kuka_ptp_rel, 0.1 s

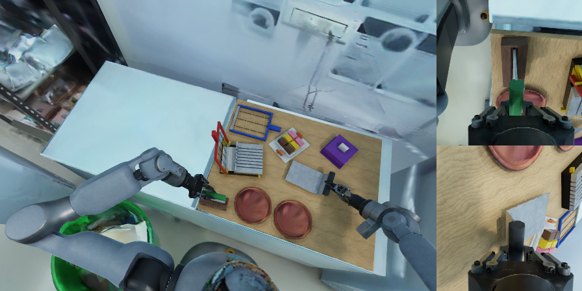R joints -91 -30 28 103 -27 22 17, 508 -288 90, 51 56 -65, 12 70 70, 24. L joints 89 2 -59 -128 129 -31 -57, 298 142 132, 5 -65 -76, 100 7 0, 22. Camera 104 57 1068, 39 14 -91, 33 -95 0

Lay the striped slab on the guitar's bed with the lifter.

R: GRIP(0.4)
L: PTP_REL {A1 -0.17, A2 0.02, A3 -0.15, A4 0.01, A5 -0.13, A6 -0.21, A7 -0.19}
L: GRIP(0.0)
